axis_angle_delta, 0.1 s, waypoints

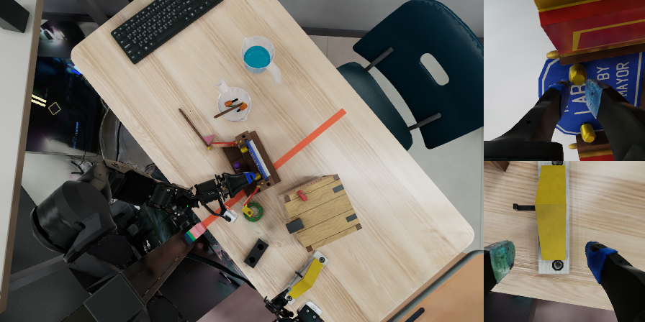R 181 -309 87, 56 10 -82, 18 -98 0, 62. L 288 22 101, 95 -31 -5, 0 18 -98, 14. Camera 251 21 1074, 4 5 -100, 78 -62 0

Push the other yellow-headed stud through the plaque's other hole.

right position: 1.3 0.4 -2.7; rotation: 0.67 0.37 -0.65 0.3; gripper: 6.2
left position: 1.1 -0.3 0.0; rotation: 0.57 -0.29 -0.77 0.7; gripper: 0.0
